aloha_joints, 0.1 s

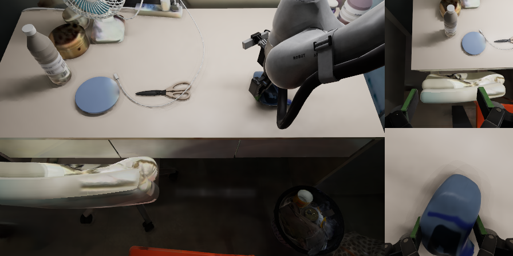R joints -5 36 21 -114 -23 146 2, 579 -215 753, 0 0 -100, 53 -85 0, 77. L joints 6 -63 7 -160 2 127 12, 353 452 1144, 50 2 -86, 1 -100 -1, 90. Camera 92 2 1445, 46 2 -89, 1 -100 -1
[0.100, -1.094, 0.122, -2.792, 0.037, 2.224, 0.201, 0.99, -0.093, 0.620, 0.375, -1.995, -0.397, 2.549, 0.028, 0.84]

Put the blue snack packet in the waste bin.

[0.100, -1.094, 0.122, -2.792, 0.037, 2.224, 0.201, 0.99, -0.132, 0.536, 0.426, -2.008, -0.350, 2.474, -0.004, 0.84]
